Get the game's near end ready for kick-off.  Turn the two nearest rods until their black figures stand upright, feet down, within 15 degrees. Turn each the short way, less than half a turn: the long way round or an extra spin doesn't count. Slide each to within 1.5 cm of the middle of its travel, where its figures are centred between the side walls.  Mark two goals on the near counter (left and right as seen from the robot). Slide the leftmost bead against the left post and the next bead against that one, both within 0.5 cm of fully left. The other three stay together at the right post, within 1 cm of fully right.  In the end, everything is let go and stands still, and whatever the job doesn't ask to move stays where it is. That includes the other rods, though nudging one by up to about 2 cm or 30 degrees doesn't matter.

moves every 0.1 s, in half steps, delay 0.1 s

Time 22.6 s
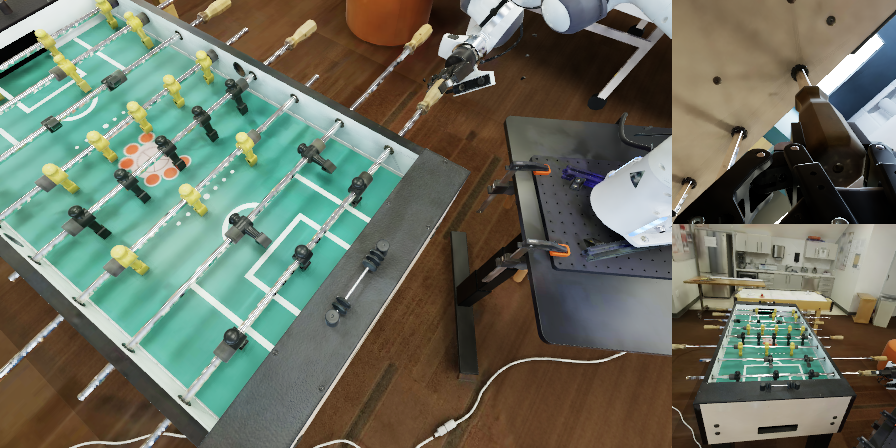C563 R565671437439499420556428458035e616585416

R511504503506496506519
R511504503506496506519
R511504503506496506519
R510502504507496507512
R507502504507496507500
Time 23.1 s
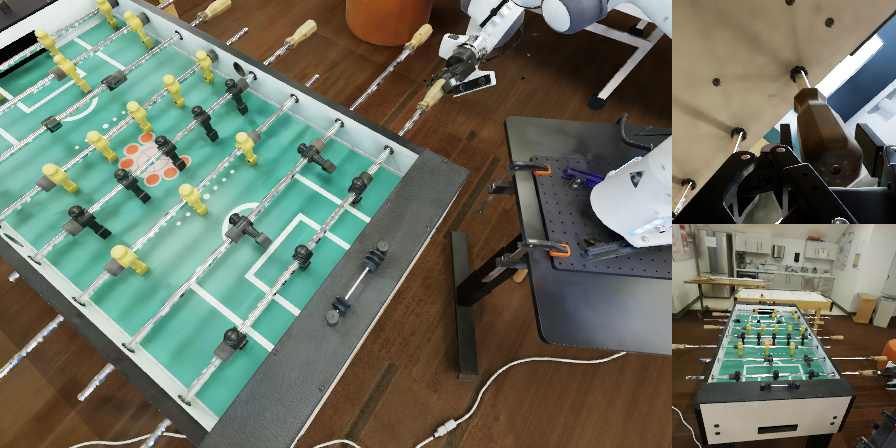C563 R566671437440499420556428458054e616585416

R506502503507496507500
R506502503507496507500
R504502504506496506500
R504502504506496506500
R504502504506496506500
R504502504506496506500
R504502504506496506500
R492482524504498504526
R482464545503500503526
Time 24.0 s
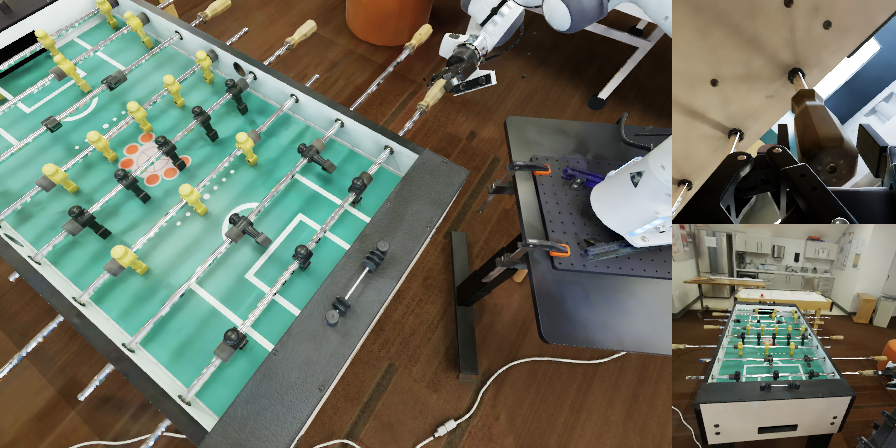C563 R566670438441499419558430458056e617585417

R476454556478508483524
R473450562454518461514
R473454562438528446505
R475458557431536439500
R475460555429540432500
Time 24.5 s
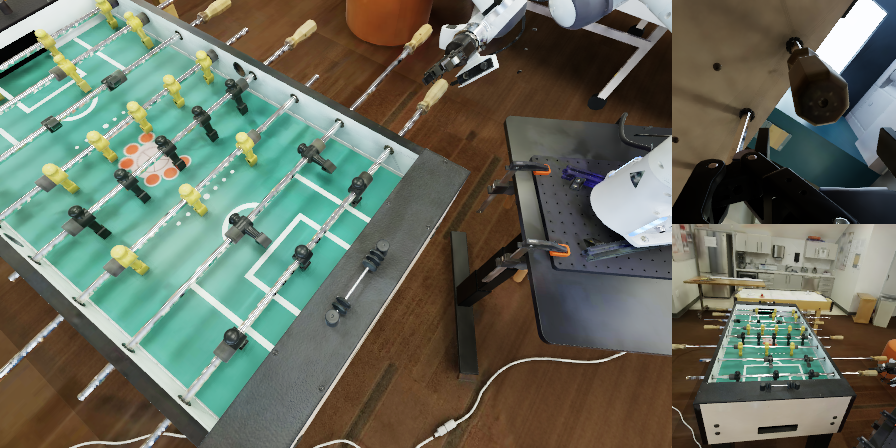C563 R564664447435495425539412472079e621584419

R473462553431544428500
R471464550437546422500
R472466549438548418500
R475468543444550413500
R478470541447550410500
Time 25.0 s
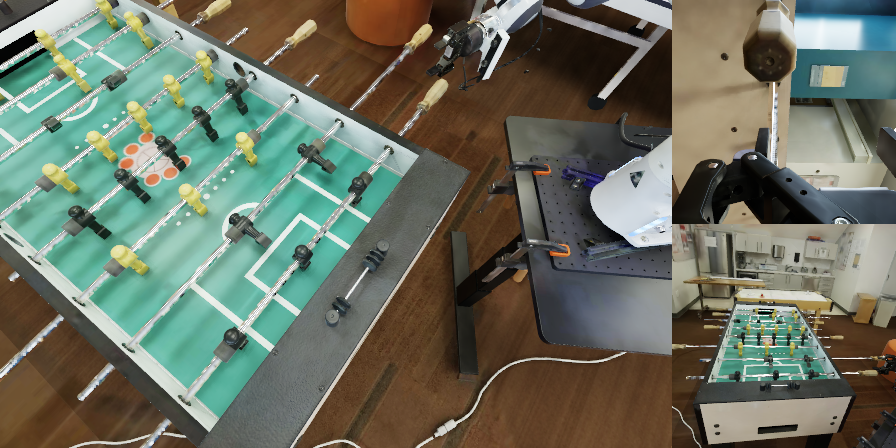C563 R561661458419503441492400506079e620573417

R482470536452550407500
R485470536455548407500
R491474537460548406500
R496478537462546403500
R503484535467540402500
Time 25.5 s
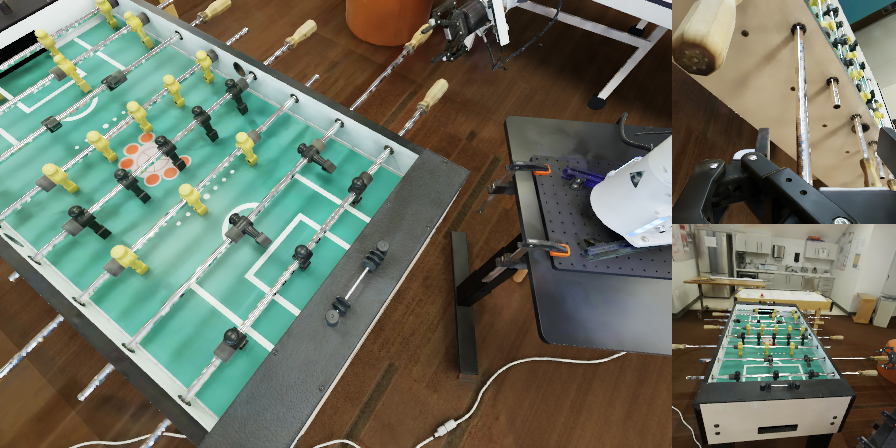C563 R559658467419538455444425536079e612555408

R508486537470536399500
R512490544472532399500
R512494555477528398500
R512506585488522415500
R513522612497518433500
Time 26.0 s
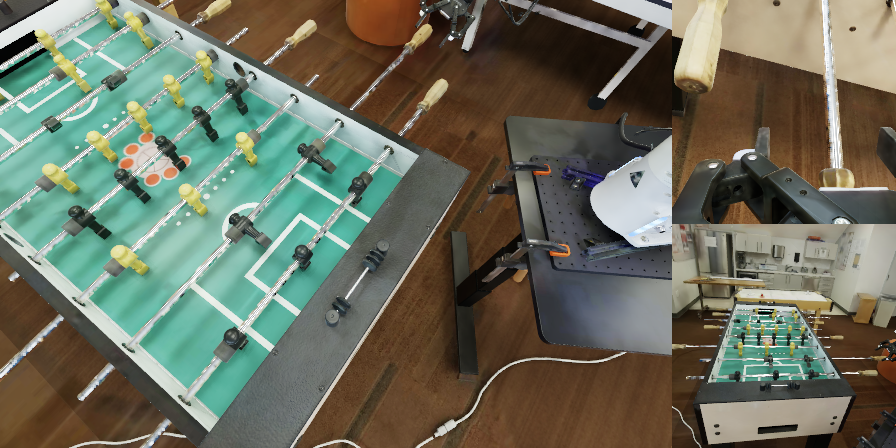C563 R560655474447572455419475554079e606551401

R516554623502514456500
R520580622502510473500
R520592599499508484500
R514594578496506490500
R504578554494504494500
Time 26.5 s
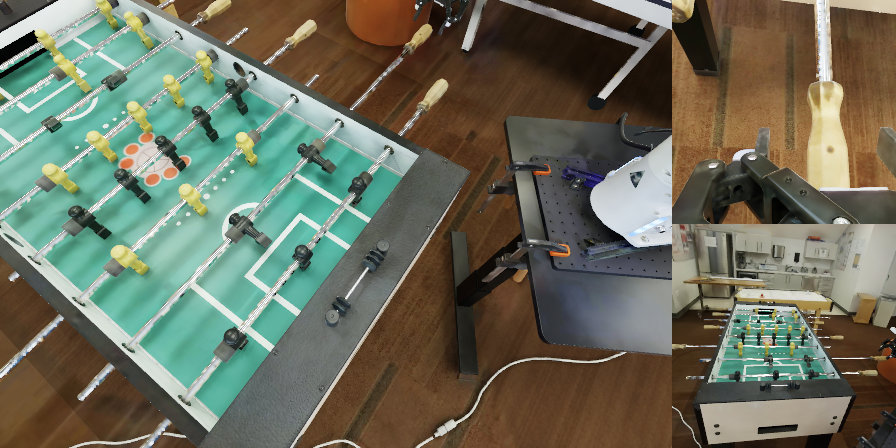C563 R564666492459581459419488557079e608565409

R493562539496504496500
R484536524
R480514514
R479498507497506500500
R480492505497506500500
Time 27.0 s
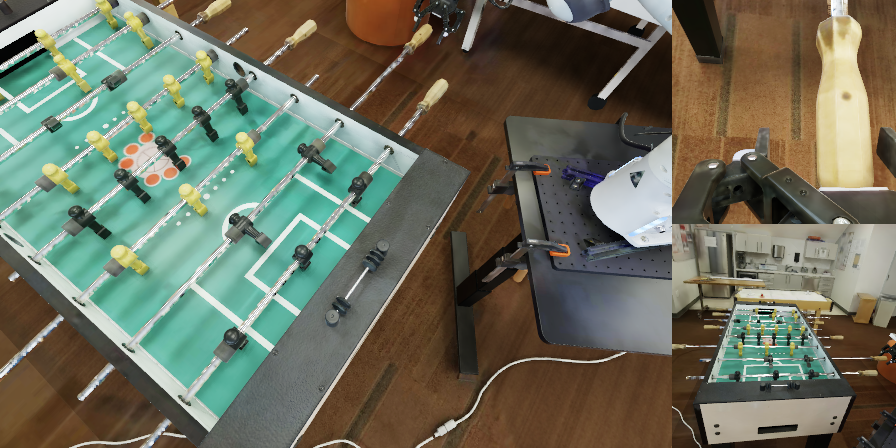C563 R565675497461582458418490556079e614577415

R484490504497508500500
R489492503496508501500
R490494501496508501500
R490494501496508501500
R489494500496508501500
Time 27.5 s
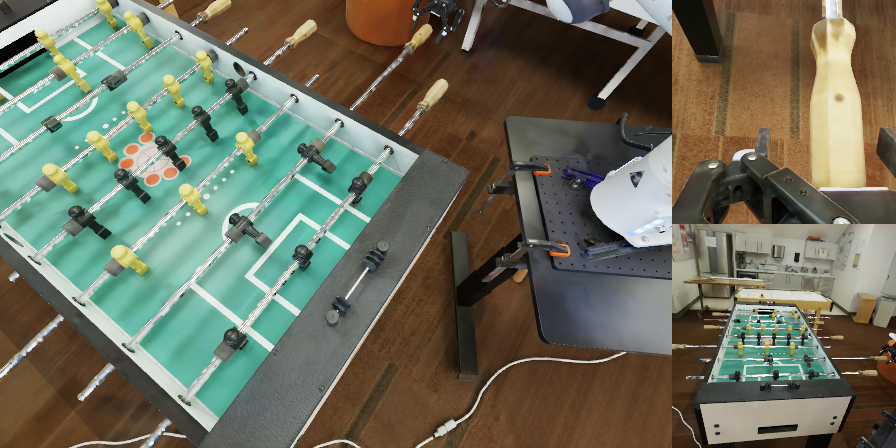C563 R565674497461582458418489556079e614578415

R487494501496508501500
R486496500496508501500
R486496500496508501500
R486496500496508501500
R487494501496508501500
R487494501496508501500
R487494501497506500500
R489496500499506501500
R489496500499506501500
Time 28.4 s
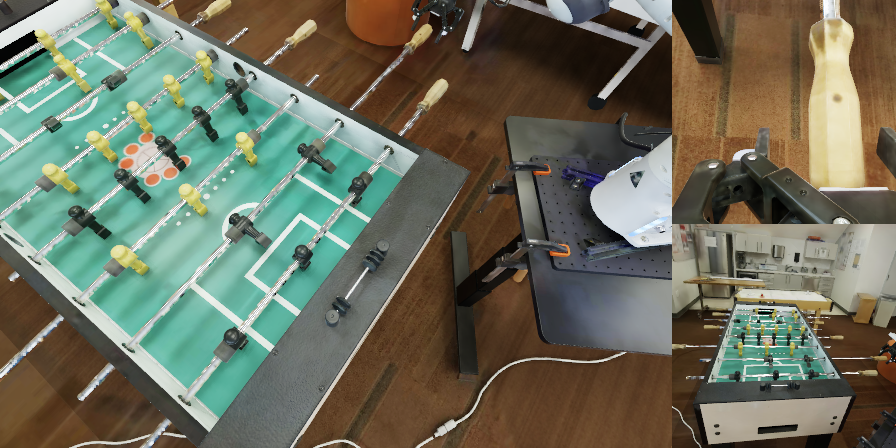C563 R564674497461582458418490556079e614578415

R492496500499506501500
R492496500499506501500
R492496500499506501500
R492496500499506501500
R492496500499506501500
R492498500
R494498500
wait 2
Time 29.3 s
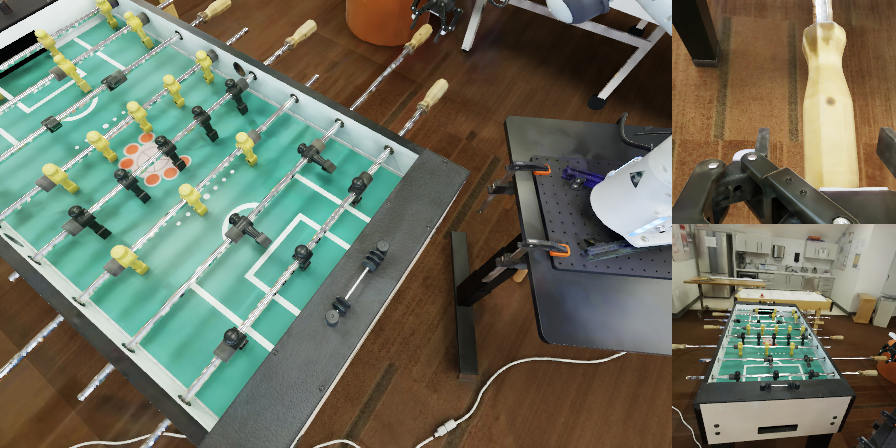C563 R563674497460581458419490558079e614578415

hold
hold
hold
hold
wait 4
R500498503500500500460
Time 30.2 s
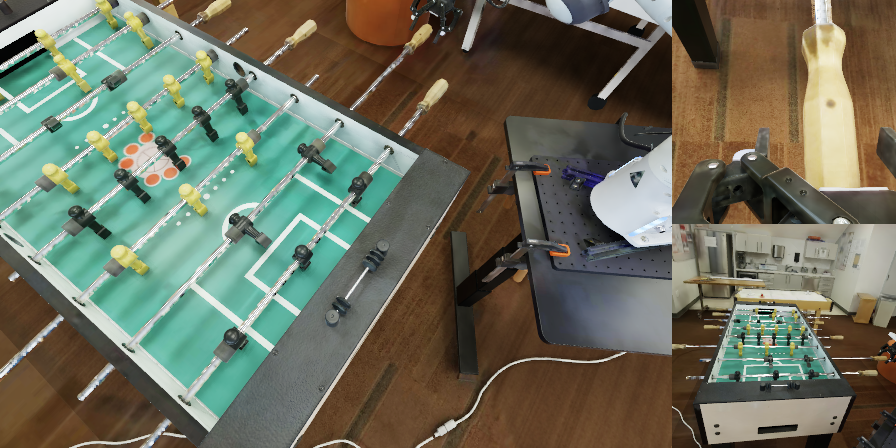C563 R563674497460581458420490559079e614578415

R499498501500500500460
R499498501500500500460
R499498501500500500460
R499498501500500500460
R499498501500500500460
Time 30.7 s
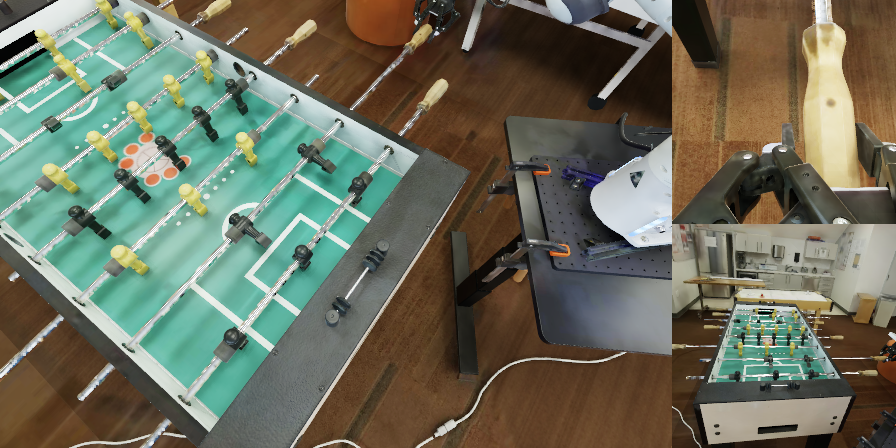C563 R563674497460581458420490559043e614578415

R501500499500500500462
R503500497499498499466
R503500497499498499466
R503500497499498499466
R503500497
R503500497
R503500497
R503500497
R495500486511498517490
R484500474525498534490
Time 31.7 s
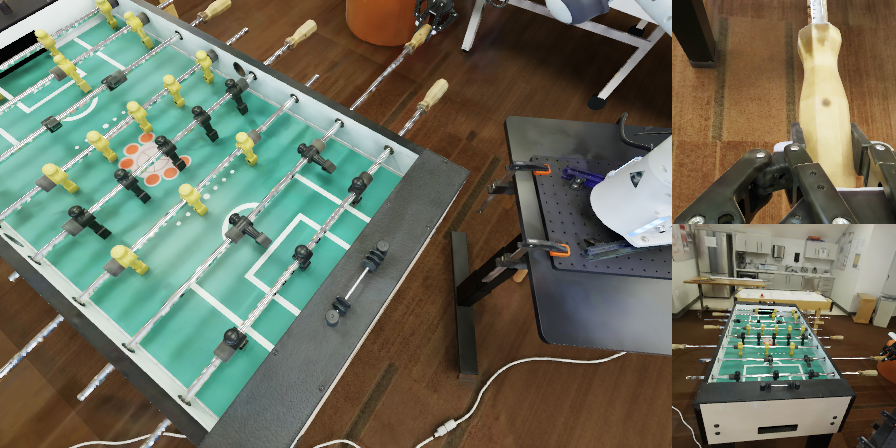C563 R563674498459581459420489559035e613576414

R470498460541498557490
R457498444554500573490
R445496428563502586490
R439496419569506592490
R439494419572508592490
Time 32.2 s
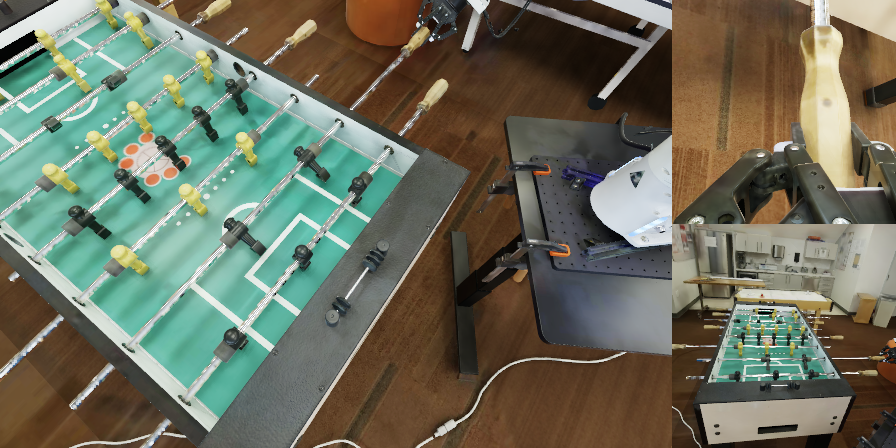C563 R557673492427565477433442547035e609564409

R445494425570510591490
R456494437567512585490
R466494447565512582490
R482494470558512575490
R497494489554510570490
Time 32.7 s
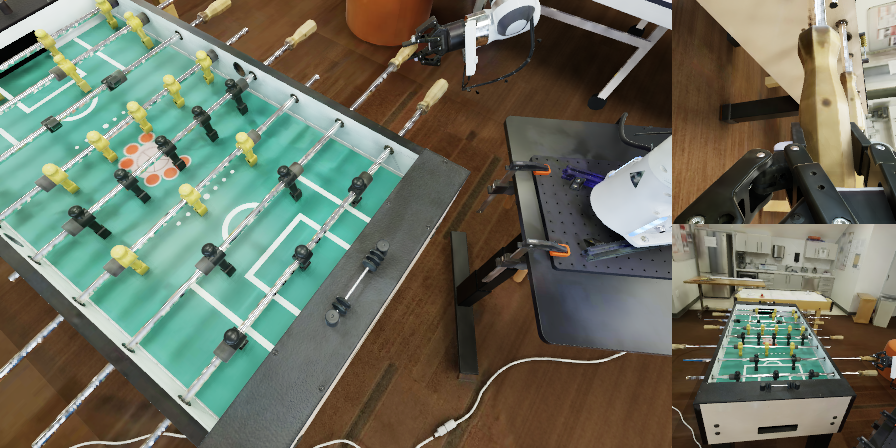C563 R547672480403525495474405519035e612560410

R508496503537508547490
R515498510522506529490
R517500512512506513490
R515502510508506506490
R514502509507506504490
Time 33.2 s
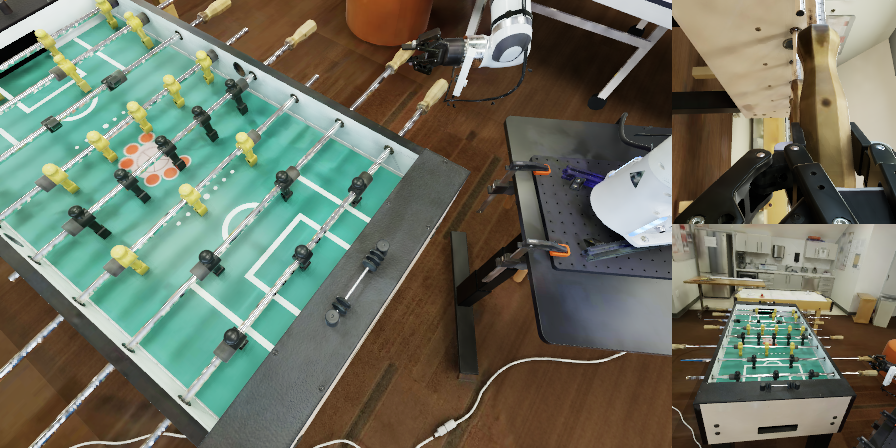C563 R546671478400502500498400503035e616568415

R514502509507506504490
R514502509507506504490
R514502509507506504490
R514502509507506504519
R514502509507504504519
R514502506506504503519
R510502504503502500512
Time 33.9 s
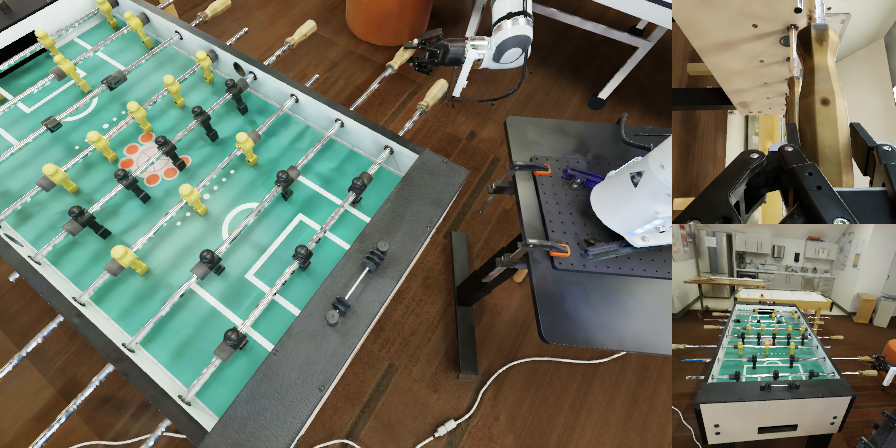C563 R547671479400500501500400501050e617569415

R503504503
R499506499
R494506497
R494506497
R494506497
R494506497
R494506497
R496506498
R526506498501500499517
R554506498501500499517
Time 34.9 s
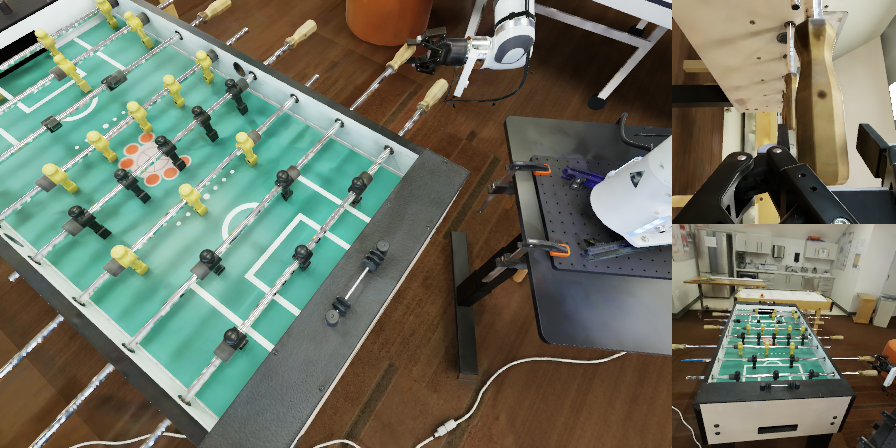C563 R548671480400499502501400501055e618569416

R584506498501500499515
R603504495501500499506
R603502492
R594500491
R560498490
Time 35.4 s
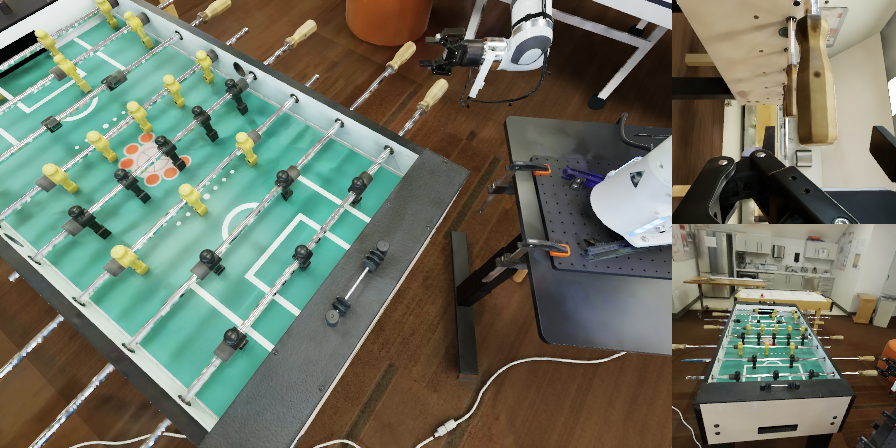C563 R564672480400499504501400500071e622569418

R530498488
R510498487
R500498486500494497500
R500498486500494497500
R502498487500494497500
R503498489
R502498490
R502498490
R502498490
R502498490
R502498490
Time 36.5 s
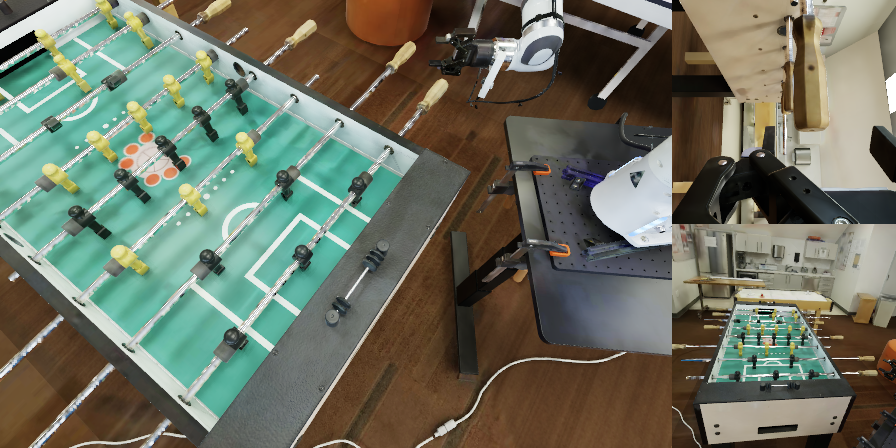C563 R567672480400499503501400500071e624569419

R503498492
R502498496
R501496499
hold
hold
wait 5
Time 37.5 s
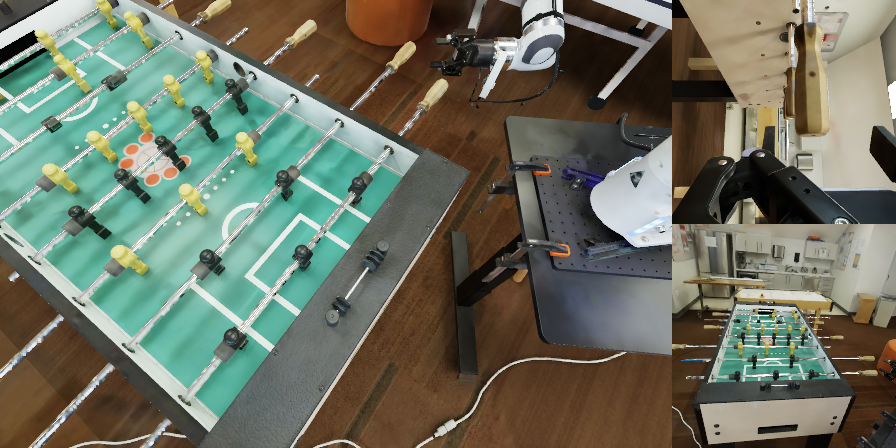C563 R568672479400500501500400500071e624569419

hold
hold
hold
hold
hold
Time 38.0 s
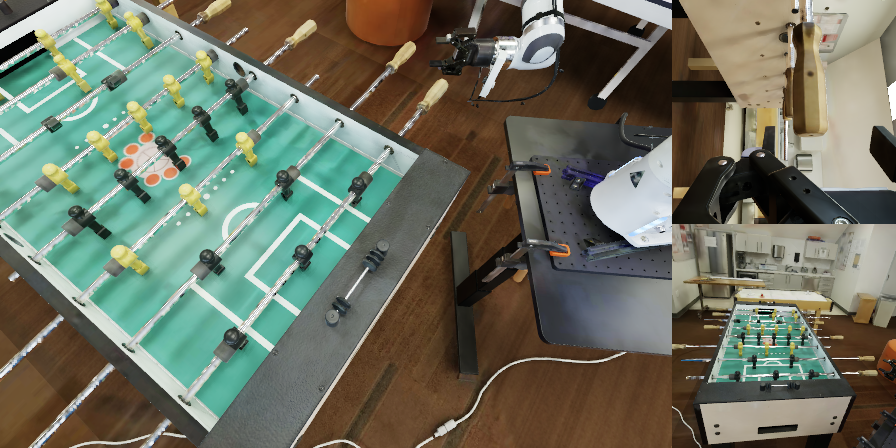C563 R568671479400500501500400500071e624568419

hold
hold
hold
hold
hold
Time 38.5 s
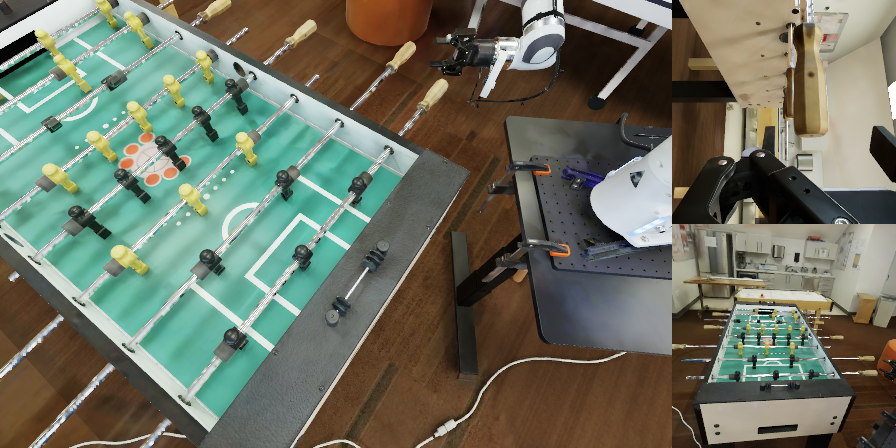C563 R568671479400500501500400500071e624568419

hold
hold
hold
hold
hold
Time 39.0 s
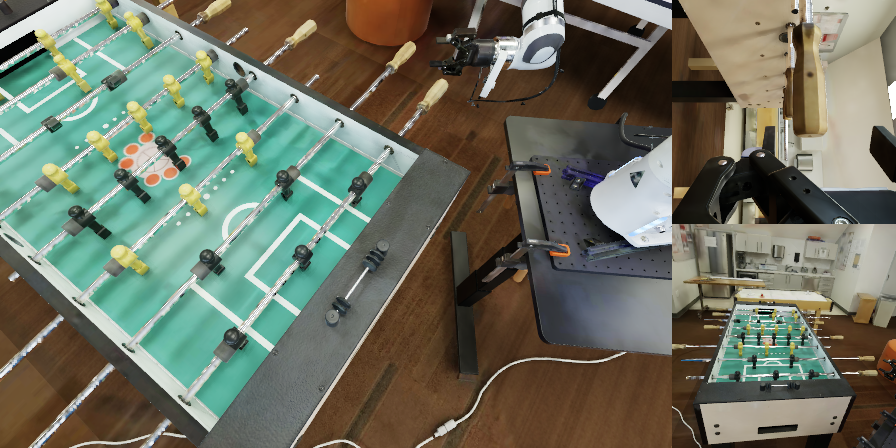C563 R568671479400500501500400500071e624568419

done
